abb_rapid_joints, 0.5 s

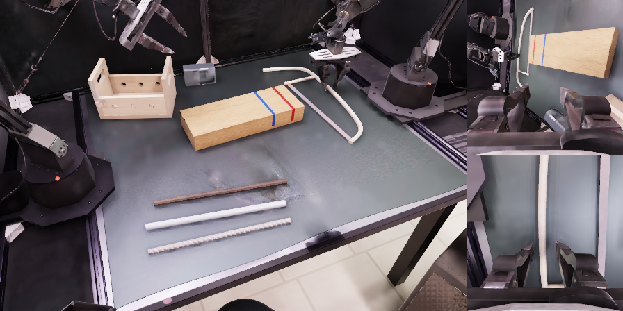R joints -40 -10 55 0 44 54, 141 -305 23, 0 1 -100, 7 100 1, 33. L joints 46 -21 33 -43 52 -33, 167 150 234, -9 -72 -69, -14 69 -71, 42. Camera -619 305 596, 68 -26 -68, -36 -93 -1
T_ROB_R: MoveAbsJ [-40.3,-10.4,55.4,-0.4,44.3,54.1], vmax, fine, tool0;
T_ROB_R: g_MoveTo 32.7;
T_ROB_L: MoveAbsJ [46.4,-21.0,33.3,-43.2,52.4,-33.4], vmax, fine, tool0;
T_ROB_L: g_MoveTo 41.7;

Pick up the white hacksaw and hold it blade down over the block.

T_ROB_R: MoveAbsJ [-40.4,-9.0,55.8,-0.3,42.6,54.0], vmax, fine, tool0;
T_ROB_L: g_MoveTo 40.7;
